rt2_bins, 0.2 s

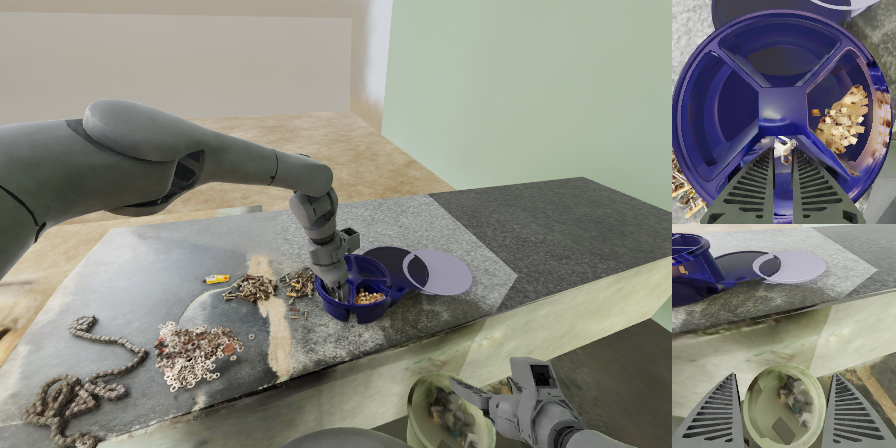R 352 -298 11, 71 1 -71, 1 -100 0, 119. L 564 19 44, 11 -15 -98, -75 -66 1, 24. Base. Camera 39 24 637, 84 0 -55, 0 -100 0

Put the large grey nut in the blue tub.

0 128 128 128 128 128 128 2 126 129 138 126 129 128 204 128 128 128
